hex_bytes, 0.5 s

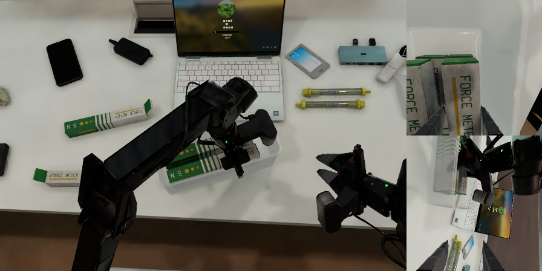R 186 669 264, -65 41 64, -17 -90 40, 37. L 16 784 340, 19 98 -3, 28 -8 -96, 38. Camera 850, -6 89 45, 100 7 0

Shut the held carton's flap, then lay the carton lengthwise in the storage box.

80080080080080080091381F7F862586A8767F18E8
